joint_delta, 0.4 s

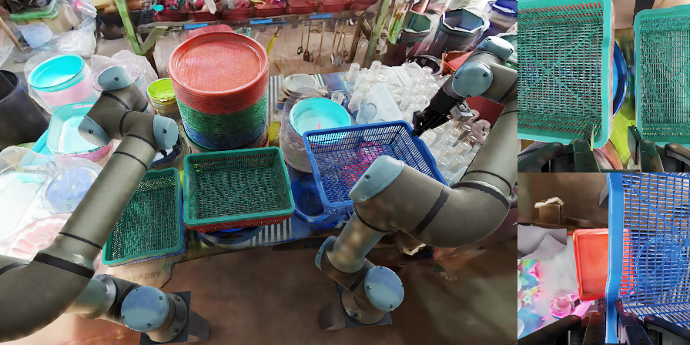R joints 45 -87 79 -73 -82 -49, 452 -558 1001, -1 23 -97, -7 97 23, 11. L joints 70 -98 95 -93 -99 -23, 461 285 980, 3 -16 -99, -7 98 -17, 40. Camera -148 14 1702, 57 -3 -82, -7 -100 -2

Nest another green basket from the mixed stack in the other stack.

R500500500500500500489 L485527616357501485501
